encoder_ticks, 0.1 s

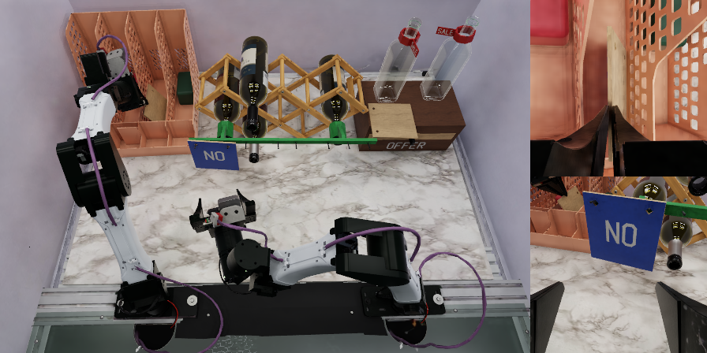R joints 84 117 63 72 69 -17, 198 143 187, 96 26 10, 26 -96 0, 85. L joints 14 122 102 -25 22 -4, 548 390 121, 74 -18 -65, 4 -95 31, 5. Camera -170 42 941, 49 -1 -87, -1 -100 0
3008,3380,2767,2863,2838,1854,85,2208,3435,3210,1768,2301,1999,5

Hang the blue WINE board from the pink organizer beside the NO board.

3008,3380,2767,2863,2838,1854,86,2208,3428,3211,1761,2325,1998,0
